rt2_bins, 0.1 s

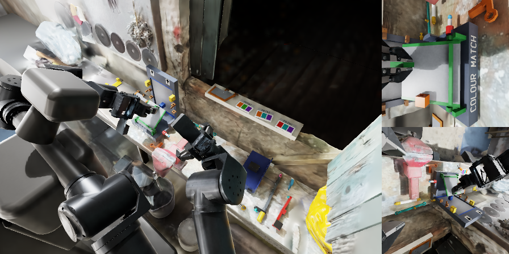R 334 -180 244, 32 73 -60, 92 -11 37, 107. L 422 120 122, 73 0 -68, 0 100 0, 10. Camera 12 -461 824, 48 41 -77, 65 -76 0

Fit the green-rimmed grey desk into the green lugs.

0 128 128 128 128 128 128 0 129 128 127 127 131 128 255
